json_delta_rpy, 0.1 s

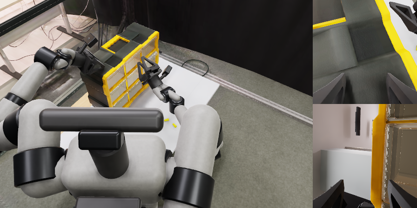R 596 -8 296, 69 55 46, 28 39 -88, 49. L 545 166 326, 49 -58 -65, -77 -64 -1, 46. Camera -200 -82 1004, 62 1 -78, 2 -100 0

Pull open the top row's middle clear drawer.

{"right": {"position": {"x": 0.6, "y": 0.0, "z": 0.1}, "rotation": {"roll": -0.2, "pitch": 0.0, "yaw": 0.0}}, "left": {"rotation": {"roll": 0.2, "pitch": 0.0, "yaw": 0.1}}}
